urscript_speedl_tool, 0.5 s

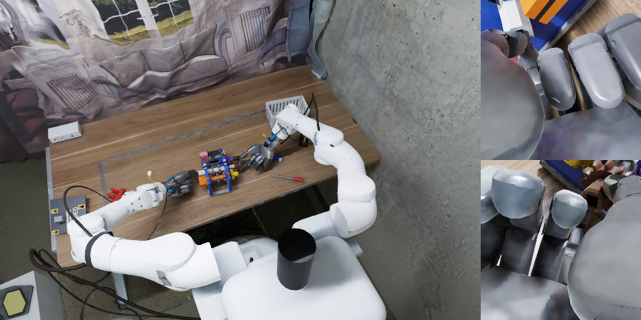R -5 1172 750, -82 -3 -57, -15 -95 26, 17, tips -46 -152 229, -45 -179 230, -8 -128 156, 13 -124 144, 20 -139 139. L -184 1170 712, 92 8 38, -17 96 21, 0, tips -43 167 216, -45 171 217, -16 144 139, 0 148 130, 17 150 127. Camera 1238, 0 83 55, 100 0 0

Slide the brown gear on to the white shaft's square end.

speedl(in_tool([0.001, 0.003, 0.002, 0.04, -0.01, -0.13]), a=5) # right
rq_move(255) # right
set_thumb([0.000, 0.000, 0.000]) # right
set_index([0.000, 0.000, 0.000]) # right
set_middle([0.000, 0.000, 0.000]) # right
set_ring([0.000, 0.000, 0.000]) # right
set_little([0.000, 0.000, 0.000]) # right
speedl(in_tool([0.000, 0.000, 0.000, 0.00, 0.00, 0.00]), a=5) # left
rq_move(255) # left
set_thumb([0.000, 0.000, 0.000]) # left
set_index([0.000, 0.000, 0.000]) # left
set_middle([0.000, 0.000, 0.000]) # left
set_ring([0.000, 0.000, 0.000]) # left
set_little([0.000, 0.000, 0.000]) # left
